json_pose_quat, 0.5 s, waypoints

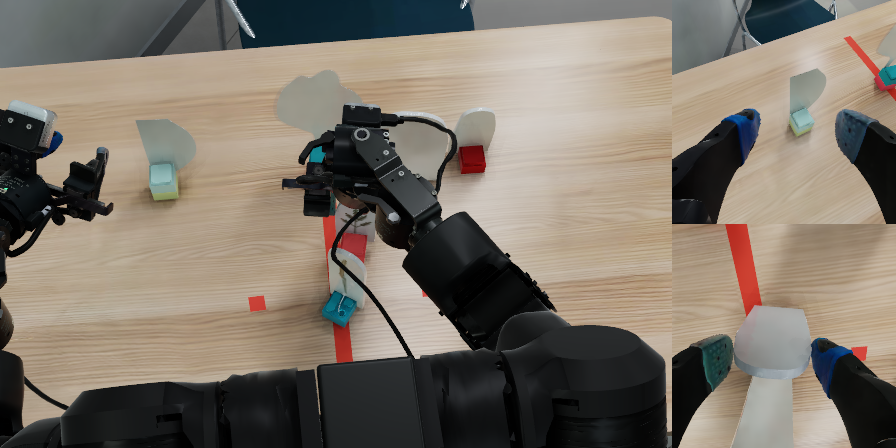R 364 -44 99, 20 -2 -98, -17 -99 -1, 48. L 412 258 219, 79 -40 -47, -45 -89 0, 51. Camera -154 39 1120, 44 -5 -90, -11 -99 0
{"right": {"position": [0.364, -0.044, 0.099], "rotation": [0.003, 0.991, -0.086, 0.101], "gripper": 0.048}, "left": {"position": [0.412, 0.258, 0.219], "rotation": [0.120, 0.834, -0.200, 0.500], "gripper": 0.051}}

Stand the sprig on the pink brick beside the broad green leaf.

{"right": {"position": [0.364, -0.008, 0.115], "rotation": [-0.025, 0.993, 0.050, 0.107], "gripper": 0.005}}
